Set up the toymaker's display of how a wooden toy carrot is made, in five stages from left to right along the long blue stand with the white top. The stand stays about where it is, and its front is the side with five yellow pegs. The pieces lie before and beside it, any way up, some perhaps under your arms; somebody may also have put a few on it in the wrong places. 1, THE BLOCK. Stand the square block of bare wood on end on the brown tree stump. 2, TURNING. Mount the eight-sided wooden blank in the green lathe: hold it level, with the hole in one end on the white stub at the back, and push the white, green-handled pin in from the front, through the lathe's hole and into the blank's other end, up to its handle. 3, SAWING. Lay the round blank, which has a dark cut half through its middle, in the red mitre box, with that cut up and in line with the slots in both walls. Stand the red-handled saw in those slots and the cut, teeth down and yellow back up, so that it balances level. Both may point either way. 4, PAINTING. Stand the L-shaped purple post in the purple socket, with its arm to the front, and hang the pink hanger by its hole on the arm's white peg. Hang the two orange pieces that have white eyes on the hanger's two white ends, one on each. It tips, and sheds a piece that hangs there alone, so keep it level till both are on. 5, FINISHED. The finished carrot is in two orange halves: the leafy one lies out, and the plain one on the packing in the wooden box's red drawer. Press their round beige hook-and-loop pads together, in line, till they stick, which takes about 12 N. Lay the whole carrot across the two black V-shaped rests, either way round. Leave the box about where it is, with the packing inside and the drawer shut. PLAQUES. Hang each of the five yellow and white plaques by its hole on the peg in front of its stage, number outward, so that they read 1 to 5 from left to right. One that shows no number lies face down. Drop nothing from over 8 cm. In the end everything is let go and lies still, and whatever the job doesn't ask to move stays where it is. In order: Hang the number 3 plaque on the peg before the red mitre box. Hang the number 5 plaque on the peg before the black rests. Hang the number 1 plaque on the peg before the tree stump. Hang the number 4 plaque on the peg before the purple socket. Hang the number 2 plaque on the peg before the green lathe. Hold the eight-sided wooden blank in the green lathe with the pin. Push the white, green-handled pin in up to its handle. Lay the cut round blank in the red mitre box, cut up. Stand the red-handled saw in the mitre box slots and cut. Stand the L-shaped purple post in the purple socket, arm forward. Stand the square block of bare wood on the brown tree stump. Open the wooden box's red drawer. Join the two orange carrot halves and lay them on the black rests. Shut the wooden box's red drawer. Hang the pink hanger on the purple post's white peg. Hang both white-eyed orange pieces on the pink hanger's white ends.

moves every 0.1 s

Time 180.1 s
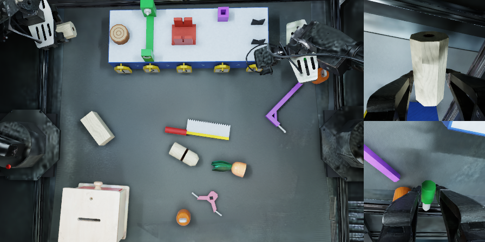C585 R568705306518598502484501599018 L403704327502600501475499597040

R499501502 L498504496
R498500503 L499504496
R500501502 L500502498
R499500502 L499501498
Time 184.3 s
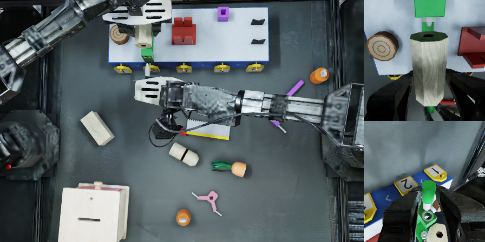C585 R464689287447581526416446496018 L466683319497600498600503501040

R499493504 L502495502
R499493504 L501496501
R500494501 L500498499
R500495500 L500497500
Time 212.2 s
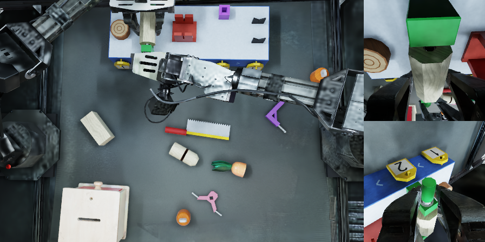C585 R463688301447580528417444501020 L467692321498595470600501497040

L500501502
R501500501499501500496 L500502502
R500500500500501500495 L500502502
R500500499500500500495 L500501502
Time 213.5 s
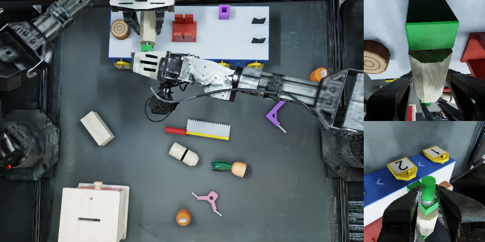C585 R464688302447580528417445501018 L468692322499595469600500497040

R500499500500500500495
R500499500500500500495
R500500501500500500508
R499499501
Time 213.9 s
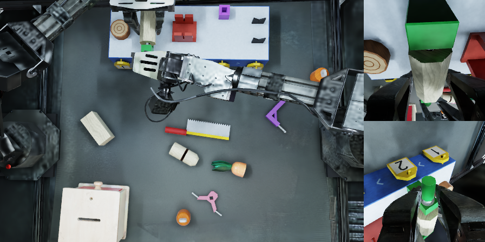C585 R464688302447580528417445501018 L468692322499595469600500497040

R500499503
R501499506499499501500
R501499506
R500499505
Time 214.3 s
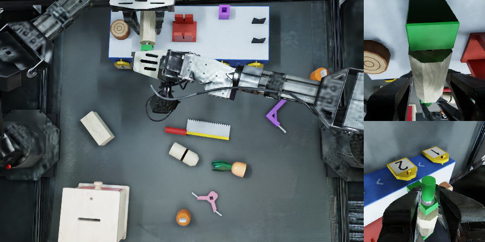C585 R464688302447580527417445500018 L468692322499595469600500497040

R500499505
R500499505
R499499505
R500499505
R500499505
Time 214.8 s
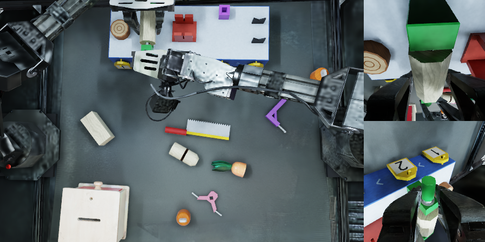C585 R464688302446580526417444501018 L468692322499595469600500497040

R500498504
R500499504
hold
hold
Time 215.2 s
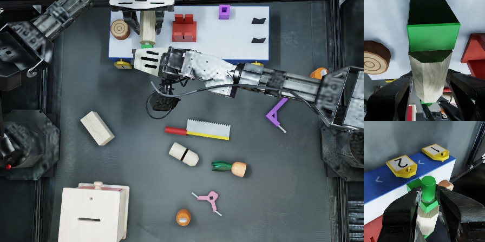C585 R464688303446580527417444501018 L467692322499595469600501497040

hold
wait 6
R499500499500500500522 L500500499500501500522
R500500500500500500522 L500500498499501501522
R500501500500500500514 L500500499500500500514
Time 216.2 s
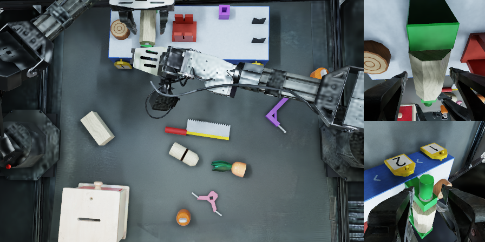C585 R464687304446580527417444501038 L467692322499595469600501497061

R501502499
R501503499
R502503500 L499501498
R501502499 L498501499
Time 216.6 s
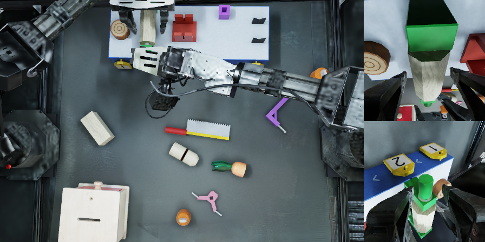C585 R463687304446579527418443500039 L468692322499595469600500497061

R503501498 L499500498
R504499498
R507494496
R511487494
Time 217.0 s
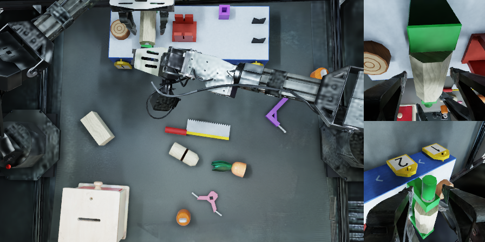C585 R465688303447580527417444501039 L467693322498595468600501497061

R514478490499502500500 L499495498
R516473486498504501500 L497493496
R515479479496510499518 L497492494504500500500
R513487473494515498518 L499492491507500500500
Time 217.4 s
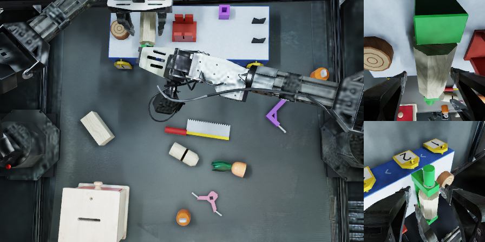C585 R470682300450582529417445512051 L466691321498595470600501498061

R509497466491522496511 L500493486510501500500
R507503464490528495500 L500495483512501499500
R504506462490531495500 L500496481514501499500
R503509463490533495500 L499497481515500500500
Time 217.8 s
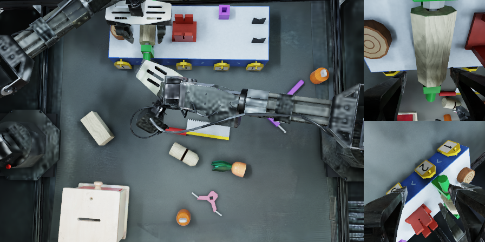C585 R473683289466588533426453549058 L466690315498599484600501497061

R503512463489534494500 L499498482513501500500
R503512463489534494500 L498499484512501500500
R504512462488534494500 L498501490509500500500
R505512462488535495500 L499501493506500500500
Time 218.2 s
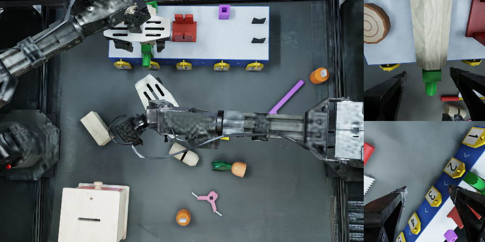C585 R475688277486594530453467582058 L466689310499600496600501497061

R504512460487534495500 L501502498503500500500
R504512460487534494500 L504501502
R503511460487534495500 L503502503
R504511460487534495500 L502502503
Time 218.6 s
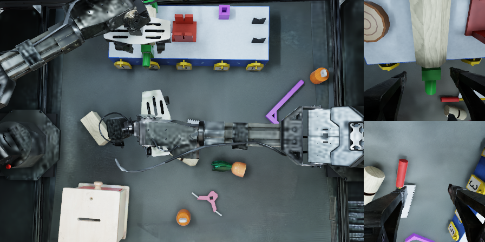C585 R478693265503598517494483598058 L466689309499600498600501497061

R503511459487534495500 L502502503
R504511459487534495500 L502502503
R503509462488530495500 L502501503
R502507466489527496500 L503501503
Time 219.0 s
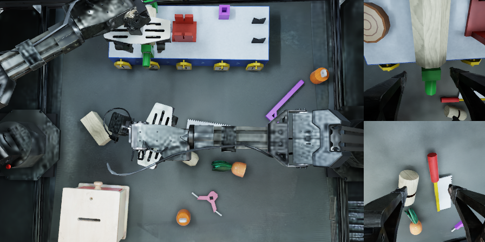C585 R480697253513599499535496594058 L466689310499600498600501497061

R501505473492519497500 L502503501
R500503479494513498500 L502501501
R500500487497506499500
R499499493
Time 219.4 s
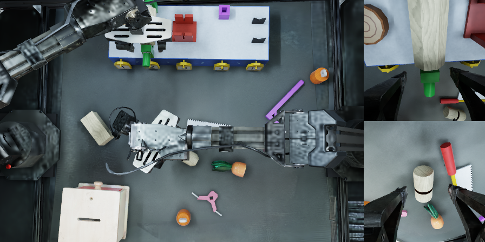C585 R481699247514599491550501587058 L467689310499600498600501497061

R500498495
R499498496
R500499496
R500499496
R499498497
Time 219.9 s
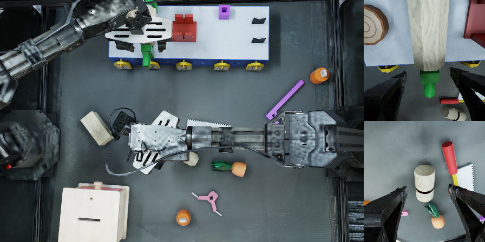C585 R481699247515599491550501587058 L467689310499600498600501497061

R499499498
R500498499
hold
hold
hold
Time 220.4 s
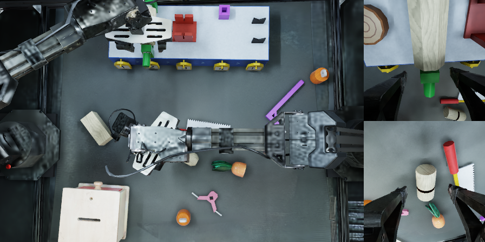C585 R481698246514599491549501587058 L467689310499600498600501497061

L500500499500501500460
L500500499500500500460
L499500500501500500467
L499500499500500500487
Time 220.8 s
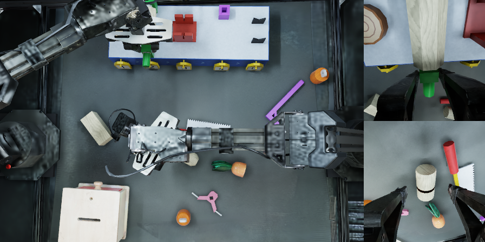C585 R481698246514599491549501587058 L467689310499600498600501497026

L499500500500500500490
L499500500500500500490
L499500500500500500490
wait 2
L497502498500500501490
L495505496499500502490
L495505494
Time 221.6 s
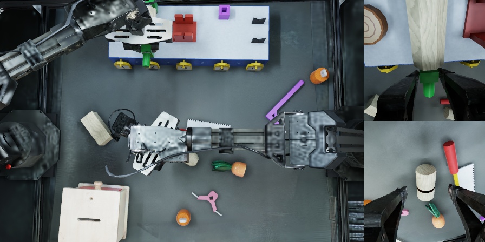C585 R481698246514599491549501587058 L467689310500600499600500496026

L496504492
L497504490
L498503489
L498503487
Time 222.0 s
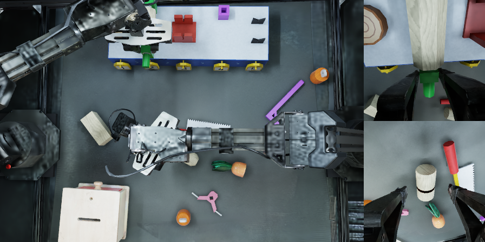C585 R481698246514599491549501587058 L467689310500600500600500497026

L500502487
L500503487
L500502488
L501501489499501501490
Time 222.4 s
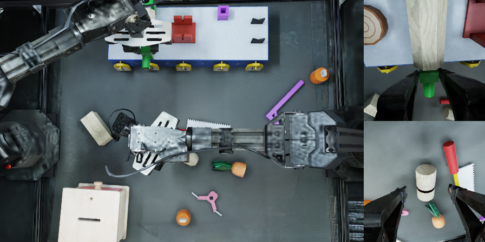C585 R481698246514599491549501587058 L466689309499600500600501498026

L503499490
L503500490499501500525
L503500491499501500525
L502500492499501500518
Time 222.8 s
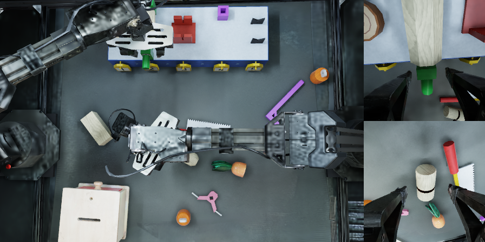C585 R481698246514599491549501587058 L467689307499600500600501496049

L500498497
L499499498
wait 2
L500496500
L501494501
L501486501
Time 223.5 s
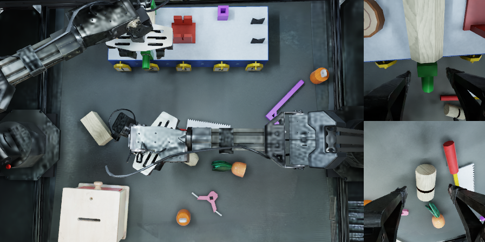C585 R481698246514599491549501587058 L467689306498600499600502497050

L503479502
L503472502
L502469502
L503472503
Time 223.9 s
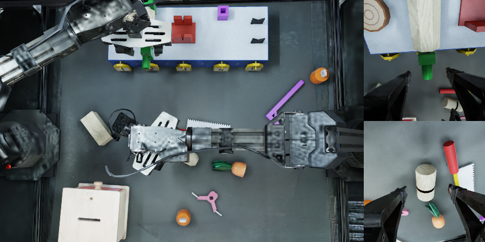C585 R481698246514599491549501587058 L466681306498600498600502497050

L504476503
L503486503
L502493502
L503496502
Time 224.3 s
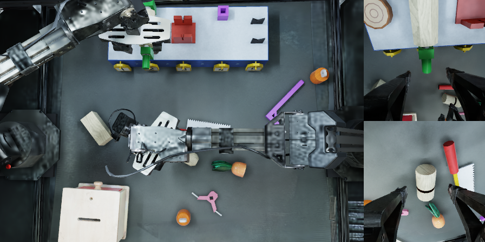C585 R481698246514599491549501587058 L467678306498600498600502497050

L502496501
L502496502
L503497502
L503496502
L502497501
L502497501
L501499502
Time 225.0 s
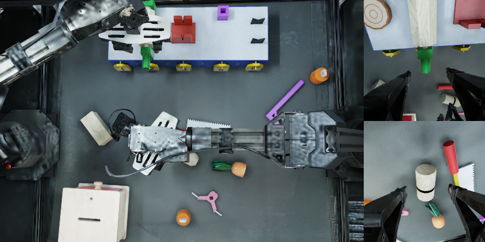C585 R481698246514599491549501587058 L467677306499600499600501497050

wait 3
R500503499
R501506500
R501513500
R501519499499500501500
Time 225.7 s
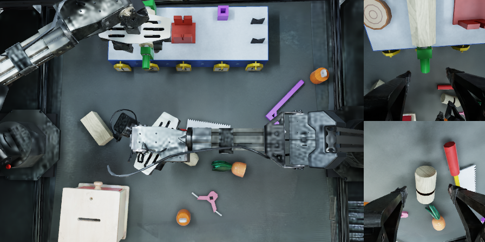C585 R481701246515598491550501587058 L467677306499600499600501497050

R502523499
R503525499
R503522498
R502518498
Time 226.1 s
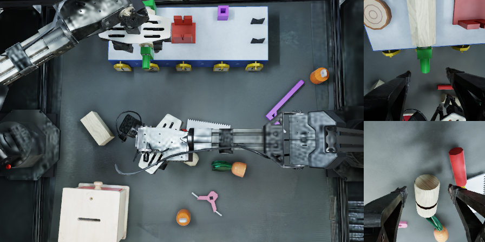C585 R482709246514599490550502587058 L467677306499600499600501497050

R501513499
R501510499
R501507499
R501504499
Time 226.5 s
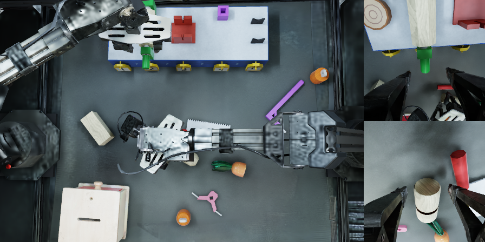C585 R482711246513599490550502587058 L467677306499600499600501497050

R501504499
R500503499
R500503499
R500503499
R500503500
R501503499
R501503499
R500502500
hold
R501502500
hold
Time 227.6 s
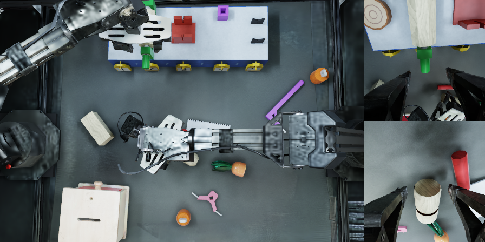C585 R482712246513599490550502587058 L467677306499600499600501497050

hold
hold
R500500499500500500469
R500500500500500500469
R500501500500500500481
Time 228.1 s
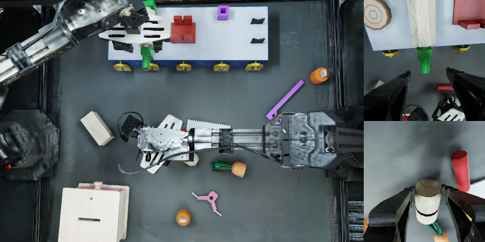C585 R482712246514599490550502587038 L467677306499600499600501497050

R499499500500500500490
R500501500500500500490
R499500500500500500490
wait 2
R496490500500500502490
R493478499500500504490
R493469499500500504490
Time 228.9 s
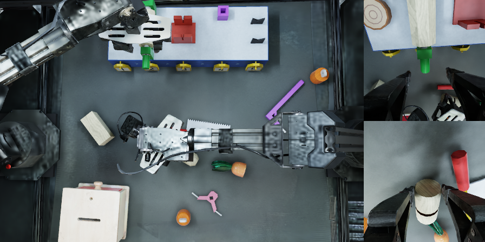C585 R482711246514599490550502587038 L467677306499600499600501497050

R495462499500500503490
R496461499500500504490
R496465499500500504490
R499480498500500502490
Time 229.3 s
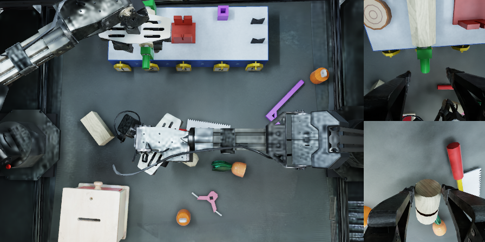C585 R482704246515598490549502587038 L467677306499600499600501497050

R502492498500500500490
R501494498
R500494498
R500493498
R500494498
R500493499
R500494499
R500493499
R500494499
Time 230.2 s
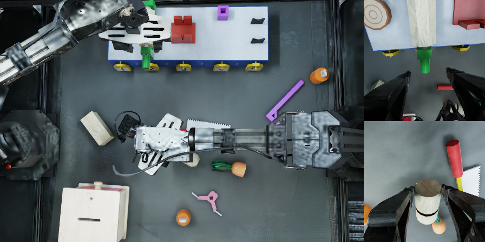C585 R483704245515598490549501587038 L467677306499600499600501497050

R499495499
R499496500
hold
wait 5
R505490501500503501490
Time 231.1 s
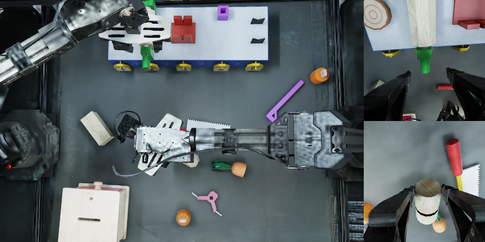C585 R483702245514598490549502587038 L467677306499600499600501497050

R509480502500505502490
R522470506500512502490
R533465512500519500490
R543460520500526500490
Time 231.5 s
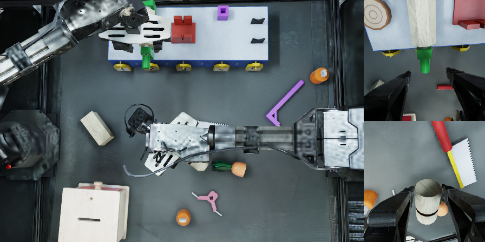C585 R492691246511599488563503578038 L467677306499600499600501497050

R548456527500531500490
R549454531500535500490
R549456532499538499490
R545461534499539499490
